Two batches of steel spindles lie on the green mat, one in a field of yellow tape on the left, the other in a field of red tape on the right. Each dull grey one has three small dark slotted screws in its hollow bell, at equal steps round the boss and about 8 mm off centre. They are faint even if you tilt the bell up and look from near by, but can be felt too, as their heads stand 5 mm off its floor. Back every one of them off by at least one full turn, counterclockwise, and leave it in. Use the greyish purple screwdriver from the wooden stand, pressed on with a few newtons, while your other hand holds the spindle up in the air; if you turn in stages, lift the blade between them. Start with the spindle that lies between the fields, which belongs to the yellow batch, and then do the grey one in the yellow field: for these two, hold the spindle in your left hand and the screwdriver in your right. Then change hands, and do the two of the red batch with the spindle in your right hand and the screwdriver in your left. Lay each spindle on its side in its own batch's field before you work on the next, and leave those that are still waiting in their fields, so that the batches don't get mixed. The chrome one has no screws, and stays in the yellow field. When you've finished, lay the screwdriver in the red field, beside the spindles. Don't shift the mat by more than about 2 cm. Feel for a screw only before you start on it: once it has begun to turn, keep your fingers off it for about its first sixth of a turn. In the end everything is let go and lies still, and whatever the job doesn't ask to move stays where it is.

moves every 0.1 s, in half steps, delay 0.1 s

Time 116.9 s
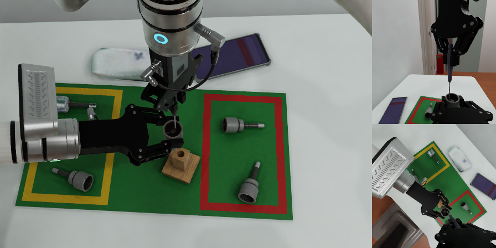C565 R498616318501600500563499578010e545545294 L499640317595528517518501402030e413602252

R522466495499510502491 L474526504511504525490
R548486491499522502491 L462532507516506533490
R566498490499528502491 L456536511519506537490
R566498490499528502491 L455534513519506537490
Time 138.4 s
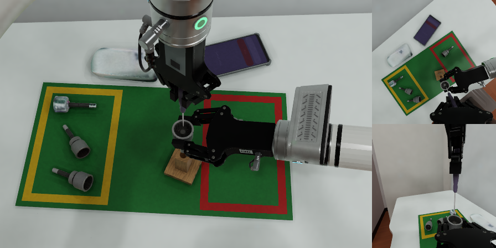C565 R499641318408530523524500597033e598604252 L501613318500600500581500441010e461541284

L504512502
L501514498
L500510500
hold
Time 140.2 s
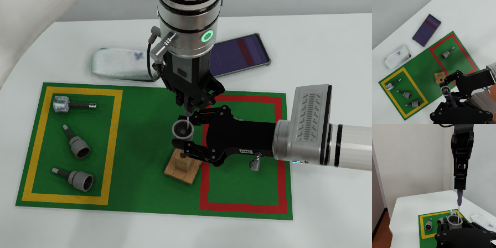C565 R499641318408530523524500597033e598604252 L502619319500600500581500441010e463544285

hold
L500504500
L498508499
L498508499
L500506500
L498504499
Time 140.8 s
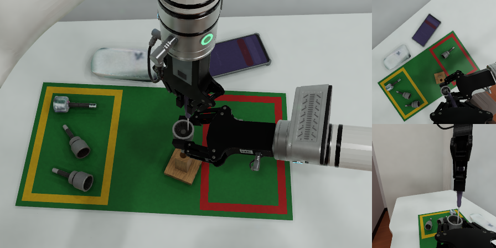C565 R499641318408530523525500597033e598604252 L502621319500600500581500441010e463544285

hold
hold
hold
hold
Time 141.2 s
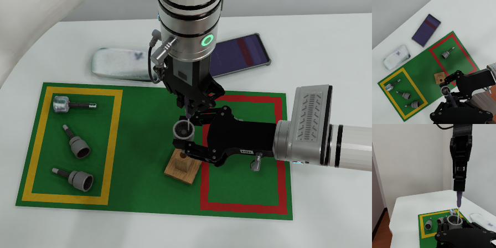C565 R499642318408531523525501597033e598604252 L502621319500600500581500441010e462545285

L498502499500458500491
L498502499500418500491
L498502499500408500491
L498502499498406499491
L500500500498406499491
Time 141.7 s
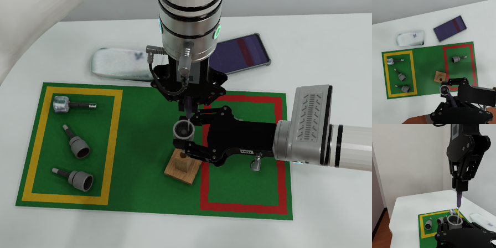C565 R499642318408531523525500597033e598604252 L503621318501600501600499504010e462544285

L500500500499406502491
L500502500499408502491
L500502500500408500491
L500502500500408500491
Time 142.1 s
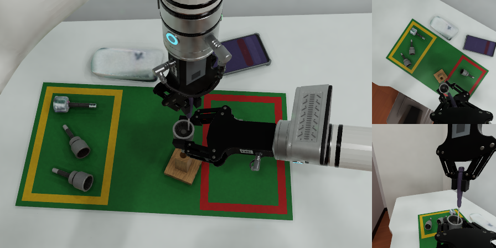C565 R499641318408530523525500597033e598604252 L503621319500600500573499568010e463544285

L499502502500408500491
L499502502500406500491
L499502502499406502491
L499502502499408502491
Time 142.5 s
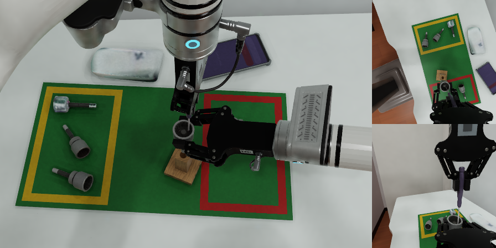C565 R499641318408531523525500597033e598604252 L503621319501600500510500599010e463544285

L500502500500408500491
L497502501500406500491
L497502501500406500491
L497502501500406500491
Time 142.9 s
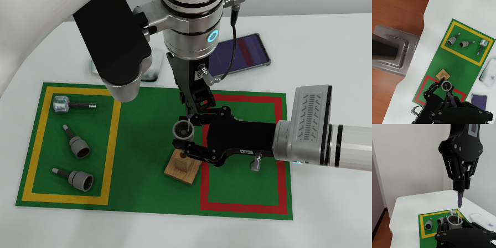C565 R499641318408531523524500597033e598604252 L503621319500600500442500582010e464544284

L497500501500408500491
L497500501500408500491
L497502501500408500491
L497502501500408500491
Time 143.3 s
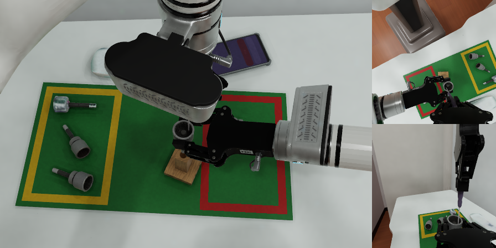C565 R499641318408531523524500597033e598604252 L503621319500600500403500525010e464544284

L497502501500406500491
L497500501500406500491
L497500501500408500491
L498500499500408500491
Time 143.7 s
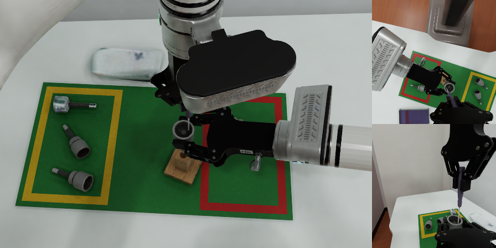C565 R499641318408531523524500597033e598604252 L503621319500600500411500455010e463544284

L498500499500406500491
L498500499500406500491
L498502499500408500491
L498502499500408500491
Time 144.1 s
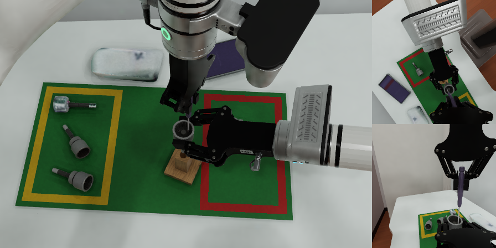C565 R499641318408531523524500597033e598604252 L502621319500600500462500407010e463543284

L498500499498408499491
L498500499498408499491
L501500498500406500491
L501500498500406500491
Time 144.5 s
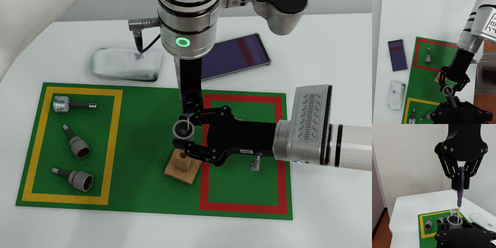C565 R499641318408531523525500597033e598604252 L502621319500600500533500405010e463543285

L501500498500408500491e499510502
L500500500500408500491e502510501
L499504497499408502491
L499504497499408502491
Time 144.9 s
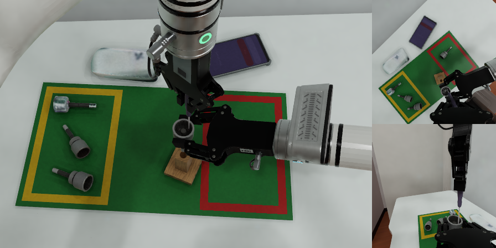C565 R499641319408530523525500597033e598604252 L503620319500600500586500450010e463544285

L501504498500408500491
L501504498500406500491
L501502498498408499491
L500502500498408499491
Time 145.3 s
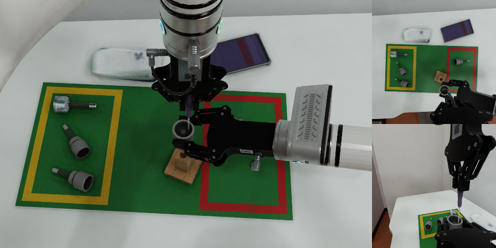C565 R499641318408530523525500597033e598604252 L503620319500600500598500518010e463544285

L501502498500406500491
L501502498500448500491
L501502498500490500491
hold
